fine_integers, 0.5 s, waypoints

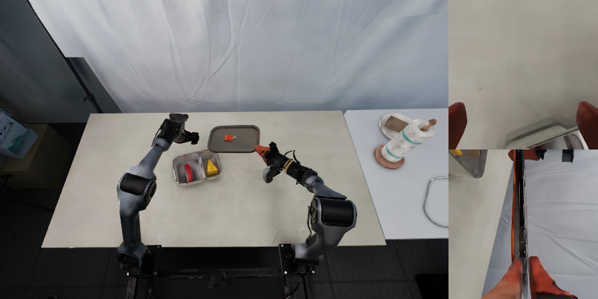R 391 -162 196, 67 71 -21, 14 15 98, 6. L 493 168 121, 37 -1 -93, -10 -99 -3, 96. Camera -89 -26 1020, 50 0 -86, -1 -100 -1
39123,-16199,19607,7895,19857,16104,631,49321,16757,12056,-30684,1599,-5876,9610

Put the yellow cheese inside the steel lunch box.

36048,-651,16717,4317,23374,17270,0,52169,19349,10258,-29534,-3910,-6889,9676
